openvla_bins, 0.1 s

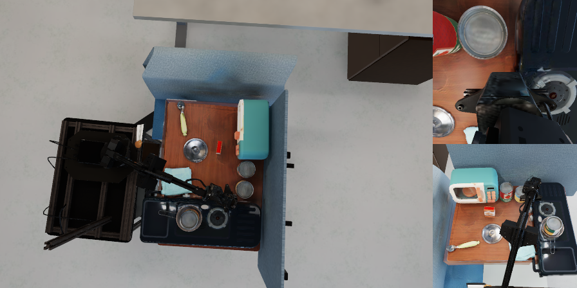R 37 204 1080, 2 10 100, -5 99 -9, 0. Camera 1152, 0 -10 -100

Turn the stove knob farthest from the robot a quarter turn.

127 128 128 128 128 128 0
